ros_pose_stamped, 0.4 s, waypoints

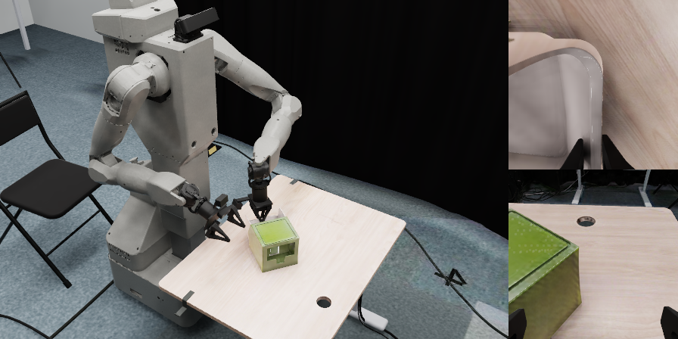R 450 -244 154, 94 1 -34, 1 -100 1, 89. L 430 -45 62, 11 -9 -99, -78 61 -14, 12. Camera 1220 -1289 1300, -45 69 -56, 83 55 0
right_pose: {position: {x: 0.4501, y: -0.2436, z: 0.1542}, orientation: {x: 0.819, y: 0.007, z: 0.574, w: 0.001}}
right_gripper: {position: 0.0892}
left_pose: {position: {x: 0.4298, y: -0.0454, z: 0.0623}, orientation: {x: -0.440, y: 0.895, z: -0.064, w: 0.032}}
left_gripper: {position: 0.0122}

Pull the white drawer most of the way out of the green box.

right_pose: {position: {x: 0.4502, y: -0.2416, z: 0.1554}, orientation: {x: 0.819, y: 0.007, z: 0.574, w: 0.001}}
left_pose: {position: {x: 0.4000, y: -0.0216, z: 0.0607}, orientation: {x: -0.444, y: 0.893, z: -0.059, w: 0.032}}
left_gripper: {position: 0.0000}
